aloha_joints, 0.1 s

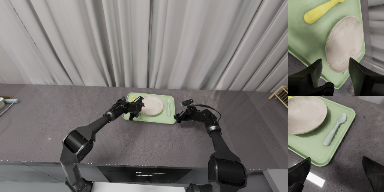R joints -5 86 -65 37 41 -54, 402 -252 95, 59 31 -74, 45 -89 -1, 99. L joints -31 105 -89 -4 38 -86, 425 13 92, 52 -38 -76, 64 -42 64, 51. Camera -103 -18 787, 68 2 -73, 5 -100 2
[-0.540, 1.829, -1.558, -0.072, 0.660, -1.508, 0.51, -0.095, 1.500, -1.128, 0.637, 0.720, -0.941, 1.00]

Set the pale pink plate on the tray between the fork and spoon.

[-0.529, 1.721, -1.509, -0.075, 0.749, -1.477, 0.80, -0.093, 1.488, -1.127, 0.720, 0.676, -0.934, 0.99]
